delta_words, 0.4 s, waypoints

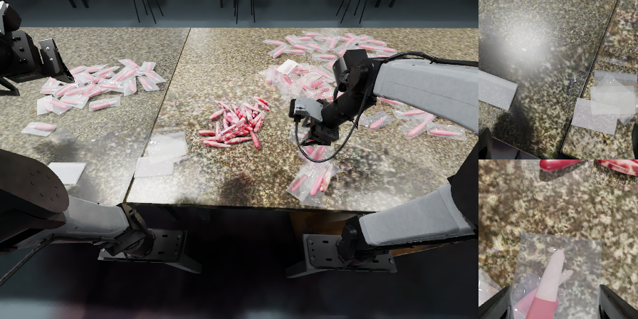R 184 438 376, -37 90 22, 18 -16 97, 58. L -393 234 338, -17 87 47, 93 -1 36, 98. Camera 548, -1 83 55, 100 2 0

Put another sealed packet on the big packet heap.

R right 29 away 129 tipnear 1 cw 28 tipleft 9 close 4 L right 0 tipaway 0 open 1
